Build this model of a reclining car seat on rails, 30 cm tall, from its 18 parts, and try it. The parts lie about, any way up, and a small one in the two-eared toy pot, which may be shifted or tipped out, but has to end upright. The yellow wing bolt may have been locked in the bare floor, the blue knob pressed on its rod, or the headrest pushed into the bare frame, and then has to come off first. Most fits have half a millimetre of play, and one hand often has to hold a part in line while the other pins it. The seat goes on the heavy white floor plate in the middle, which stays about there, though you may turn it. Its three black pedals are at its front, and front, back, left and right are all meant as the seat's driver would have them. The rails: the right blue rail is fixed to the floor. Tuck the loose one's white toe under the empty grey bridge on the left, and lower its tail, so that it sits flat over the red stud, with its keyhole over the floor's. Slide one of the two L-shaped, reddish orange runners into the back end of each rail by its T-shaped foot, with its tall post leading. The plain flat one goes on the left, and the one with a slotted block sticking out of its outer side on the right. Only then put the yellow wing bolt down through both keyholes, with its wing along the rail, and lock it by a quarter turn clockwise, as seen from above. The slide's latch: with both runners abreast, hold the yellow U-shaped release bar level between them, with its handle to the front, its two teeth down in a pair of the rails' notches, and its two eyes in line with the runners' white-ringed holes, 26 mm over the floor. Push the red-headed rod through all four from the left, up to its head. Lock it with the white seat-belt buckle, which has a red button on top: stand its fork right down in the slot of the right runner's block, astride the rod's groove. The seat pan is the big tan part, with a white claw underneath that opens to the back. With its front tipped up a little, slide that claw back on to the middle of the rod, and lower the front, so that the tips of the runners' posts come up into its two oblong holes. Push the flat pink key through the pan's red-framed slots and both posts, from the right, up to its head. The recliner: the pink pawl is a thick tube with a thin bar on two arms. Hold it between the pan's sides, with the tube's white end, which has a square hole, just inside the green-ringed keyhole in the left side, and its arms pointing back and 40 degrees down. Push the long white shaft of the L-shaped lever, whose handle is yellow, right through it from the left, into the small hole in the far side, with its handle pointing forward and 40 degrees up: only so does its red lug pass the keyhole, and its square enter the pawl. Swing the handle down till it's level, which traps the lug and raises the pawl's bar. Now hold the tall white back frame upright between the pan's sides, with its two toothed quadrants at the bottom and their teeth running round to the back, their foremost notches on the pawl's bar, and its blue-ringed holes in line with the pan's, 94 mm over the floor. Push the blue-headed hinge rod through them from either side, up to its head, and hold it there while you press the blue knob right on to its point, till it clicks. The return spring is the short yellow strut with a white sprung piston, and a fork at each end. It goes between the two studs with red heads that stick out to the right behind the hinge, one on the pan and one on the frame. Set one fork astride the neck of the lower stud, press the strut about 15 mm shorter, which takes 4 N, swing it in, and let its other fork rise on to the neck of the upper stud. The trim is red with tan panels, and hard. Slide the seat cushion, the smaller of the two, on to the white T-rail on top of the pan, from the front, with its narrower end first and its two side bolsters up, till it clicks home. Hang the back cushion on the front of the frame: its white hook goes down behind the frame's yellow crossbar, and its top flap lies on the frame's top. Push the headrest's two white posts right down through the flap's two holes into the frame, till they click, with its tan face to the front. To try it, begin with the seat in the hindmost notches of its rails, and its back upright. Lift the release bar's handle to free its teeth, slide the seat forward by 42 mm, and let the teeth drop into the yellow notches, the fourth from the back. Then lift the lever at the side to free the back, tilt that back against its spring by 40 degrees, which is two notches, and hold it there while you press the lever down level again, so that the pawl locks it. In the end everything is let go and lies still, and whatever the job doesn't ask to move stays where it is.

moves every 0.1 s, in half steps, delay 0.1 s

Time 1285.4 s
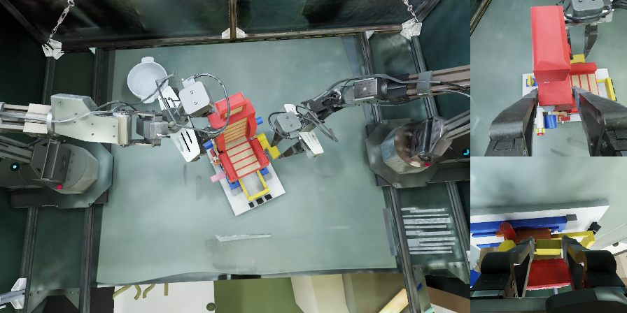C575 R523699308444573461542485411030 L487657315567567531542500409039

R500492504481500491490
R500492504481500491490
R500492504481500491490
R500492504481500491490
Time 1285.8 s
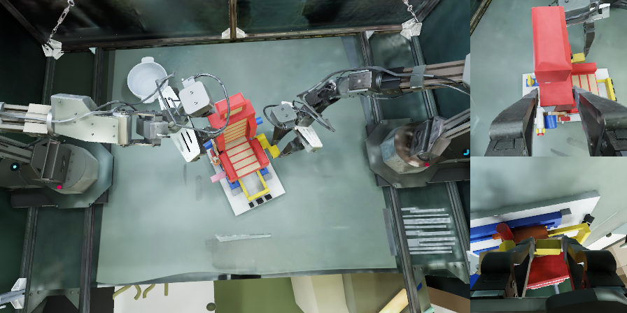C575 R523697308448571453541472413030 L487657315567567531542500409039

R500492506481500491490
R500494506481500491490
R498494506482500493490
R498494506484500493490
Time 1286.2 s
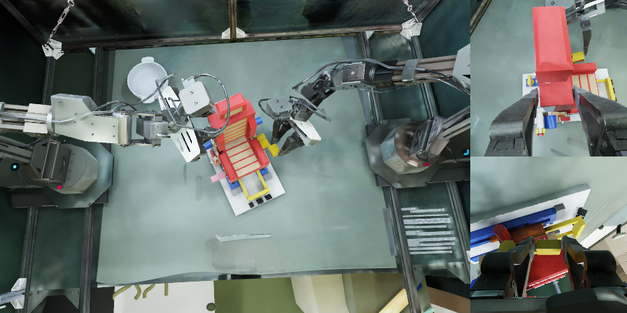C575 R523695308452568445539460417030 L487657315567567531542500409039

R500498506490500495490
R500502506
R500502504
R500502504
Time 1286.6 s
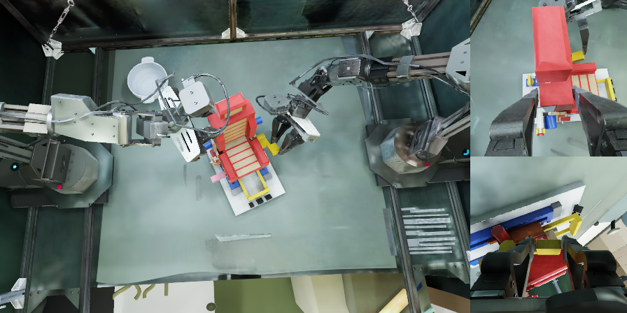C575 R523695308453566442539456419030 L487657315567567531542500409039

R500502504
R500502504
R500502506
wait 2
R500502504
hold
L498500508492500498500
L493500518486500493500
L488500529481498489500
L486500531477498489500
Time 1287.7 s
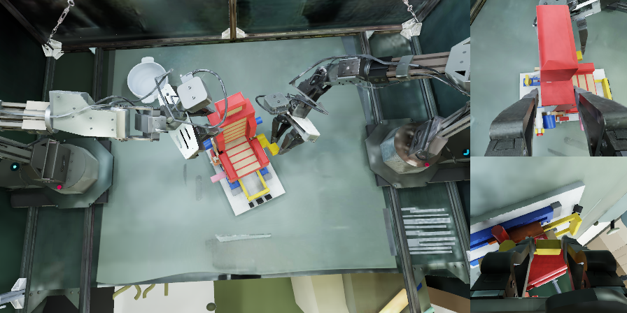C575 R523695308454566441539456419030 L486657316570567526541492409039

L489500523482498493500
L491502521484498493500
L493502516486500493500
L493502520487500491500
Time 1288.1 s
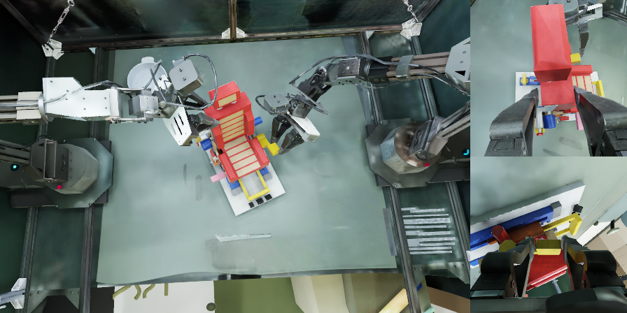C575 R523695308454566441539456419030 L485657320573566519541481411039

L493502518488498493500
L493504518488498493500
L493504516488500493500
L495502518488498493500
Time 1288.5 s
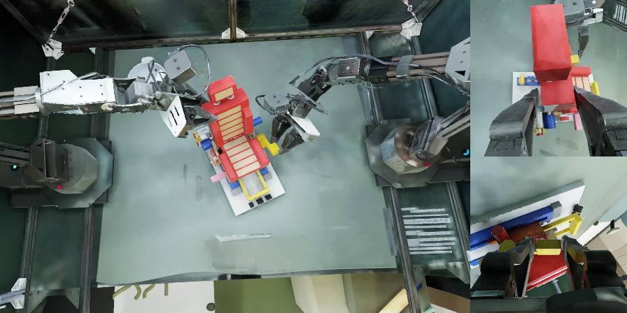C575 R523695308454566441539456419030 L483657322575564514540473412039

L497502512492498496500
L498500506
L500500504
L500498504
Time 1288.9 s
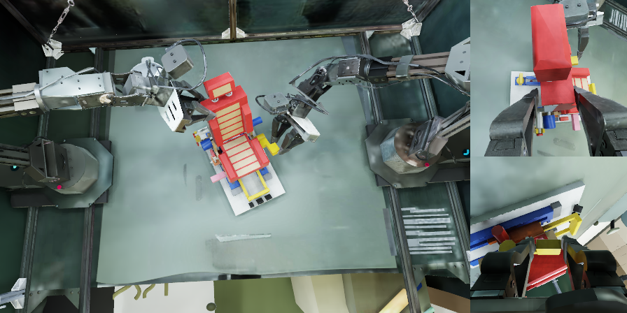C575 R523695308454566441539456419030 L483658323576564512540469414039

L500500504
L500500504
L500502504
L500500506
L500500504
L500500506
hold
L500502506
L500502504
L495502512494500498500
L493504520488500493500
